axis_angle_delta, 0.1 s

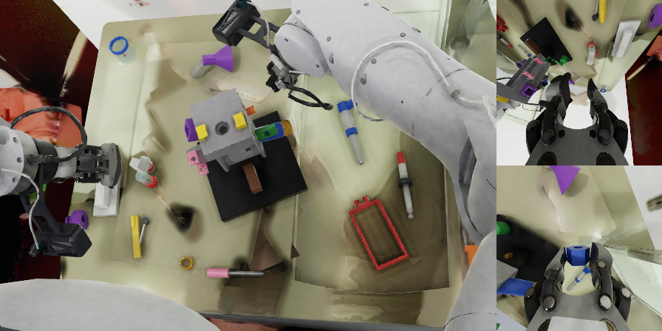R 534 -33 71, 25 38 -89, 85 -53 2, 43. L 326 194 177, 29 -23 -93, 2 97 -23, 27. Camera 105 -205 847, 31 25 -92, 11 -97 -23

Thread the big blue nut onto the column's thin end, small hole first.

right position: 0.9 -4.5 4.0; rotation: -0.91 0.34 -0.25 3.4; gripper: 0.0
left position: 0.1 0.1 0.0; rotation: 0.88 -0.43 0.20 0.2; gripper: 2.7
